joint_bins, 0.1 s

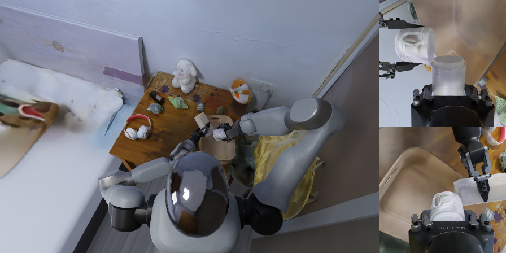R joints -115 -67 42 111 44 6 -5, 471 -140 169, 29 38 -88, 78 44 45, 65. L joints 42 -57 36 -110 93 22 40, 529 -59 173, 85 -44 -30, 7 65 -76, 66. Camera -113 9 1271, 50 2 -87, 2 -100 -1

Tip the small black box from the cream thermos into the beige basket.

128 128 128 128 128 128 129 61 128 128 129 128 129 128 128 63
